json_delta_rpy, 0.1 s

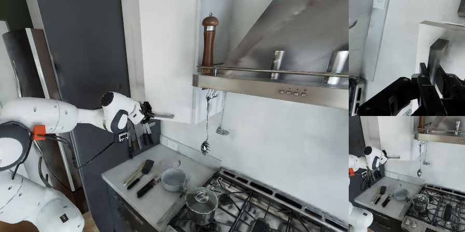R 561 184 531, 83 24 -50, 44 26 86, 16. Camera 23 -592 889, 64 68 -36, 73 -68 0

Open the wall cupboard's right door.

{"arm": {"position": {"x": -9.0, "y": -10.8, "z": 0.0}, "rotation": {"roll": -0.7, "pitch": -0.6, "yaw": 1.8}, "grip": 0.00}}
